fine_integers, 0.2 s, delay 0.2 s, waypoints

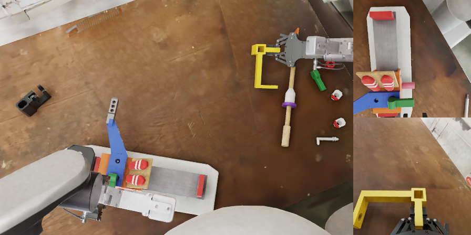R 451 -427 69, 58 68 -45, 81 -43 40, 12. L 273 120 180, 0 -1 -100, -81 59 -1, 26. Camera 154 5 979, 25 -12 -96, -44 -90 0
45070,-42686,6863,-19845,-15418,-15111,1186,27313,11989,17953,14260,-27958,166,2636

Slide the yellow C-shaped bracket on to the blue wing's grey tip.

44897,-41514,8402,-19936,-14660,-14692,0,27322,11992,17953,14190,-27983,216,2644
